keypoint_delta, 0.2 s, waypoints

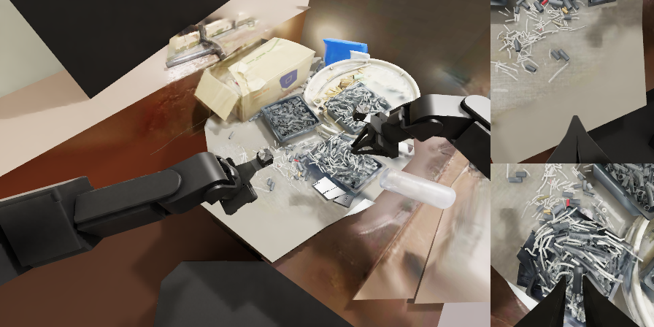R 294 481 326, -41 90 15, 33 0 94, 17. L -1 477 200, 38 90 21, 48 1 -88, 0. Base. Camera 602, 0 86 50, 100 0 0

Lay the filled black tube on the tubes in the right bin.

R519481484501500508503496516 L500500500500500500500500500 B500500501
